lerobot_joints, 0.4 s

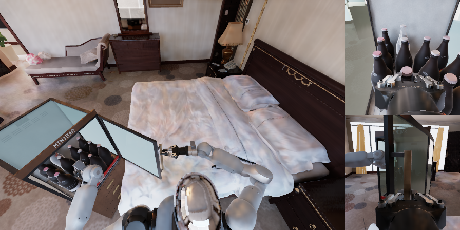R joints 6 46 -43 110 69 -11 -29, 388 151 419, -2 99 -14, 100 2 0, 17. L joints 115 -29 -88 -113 -106 19 -72, 318 749 314, 35 76 -55, 91 -41 0, 24. Camera -68 73 1261, 70 0 -72, 1 -100 1
{"right_j1.pos": 5.5, "right_j2.pos": 45.7, "right_j3.pos": -43.3, "right_j4.pos": 110.2, "right_j5.pos": 68.8, "right_j6.pos": -11.3, "right_j7.pos": -29.3, "right_grip.pos": 17, "left_j1.pos": 114.6, "left_j2.pos": -28.7, "left_j3.pos": -88.4, "left_j4.pos": -113.4, "left_j5.pos": -106.4, "left_j6.pos": 19.4, "left_j7.pos": -71.9, "left_grip.pos": 23}

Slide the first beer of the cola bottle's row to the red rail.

{"right_j1.pos": 5.6, "right_j2.pos": 45.4, "right_j3.pos": -43.2, "right_j4.pos": 110.1, "right_j5.pos": 68.9, "right_j6.pos": -11.2, "right_j7.pos": -29.3, "right_grip.pos": 0, "left_j1.pos": 116.2, "left_j2.pos": -29.8, "left_j3.pos": -88.3, "left_j4.pos": -115.5, "left_j5.pos": -106.4, "left_j6.pos": 18.4, "left_j7.pos": -72.0, "left_grip.pos": 0}
